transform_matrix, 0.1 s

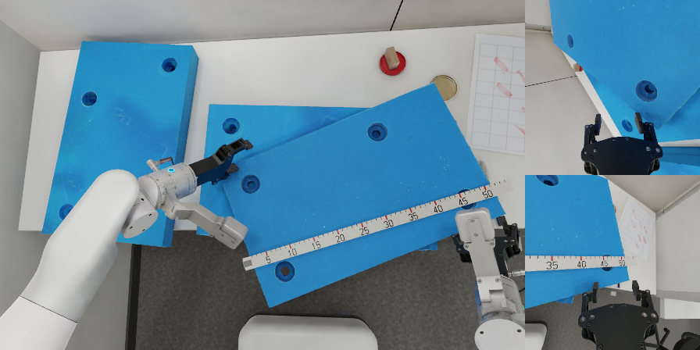R 494 -319 181, 68 -25 -69, 18 -86 48, 61. L 636 130 185, 44 -54 -72, -50 52 -70, 62. Camera 460 4 894, 19 11 -98, 0 -99 -11
right matrix: 0.713 0.180 0.677 0.494 0.453 -0.856 -0.249 -0.319 0.535 0.485 -0.692 0.181; gripper: 0.061
left matrix: -0.744 -0.500 0.443 0.636 -0.667 0.515 -0.538 0.130 0.041 -0.696 -0.717 0.185; gripper: 0.062

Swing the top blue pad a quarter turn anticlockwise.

right matrix: 0.762 0.087 0.642 0.476 0.343 -0.894 -0.286 -0.332 0.549 0.439 -0.711 0.178; gripper: 0.062
left matrix: -0.790 -0.402 0.464 0.668 -0.613 0.540 -0.576 0.133 -0.019 -0.740 -0.673 0.183
